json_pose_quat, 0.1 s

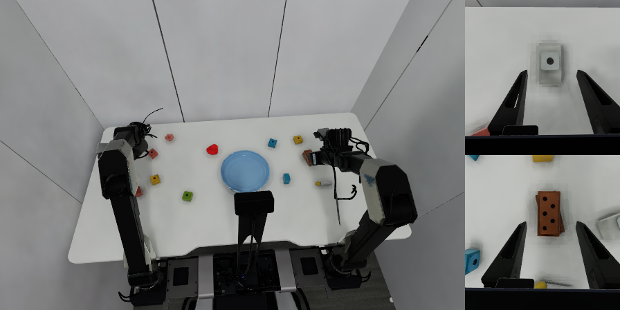R 372 -309 71, 63 9 -77, 15 -99 0, 58. L 384 475 55, 1 70 -71, 100 0 1, 60. Camera -151 44 878, 56 -3 -83, -7 -100 -1
{"right": {"position": [0.372, -0.309, 0.071], "rotation": [0.025, -0.938, -0.071, -0.337], "gripper": 0.058}, "left": {"position": [0.384, 0.475, 0.055], "rotation": [0.265, -0.652, -0.656, -0.272], "gripper": 0.060}}

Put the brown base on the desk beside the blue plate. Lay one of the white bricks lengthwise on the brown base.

{"right": {"position": [0.381, -0.305, 0.057], "rotation": [0.023, -0.939, -0.066, -0.338]}, "left": {"position": [0.384, 0.487, 0.041], "rotation": [0.268, -0.648, -0.658, -0.273], "gripper": 0.059}}
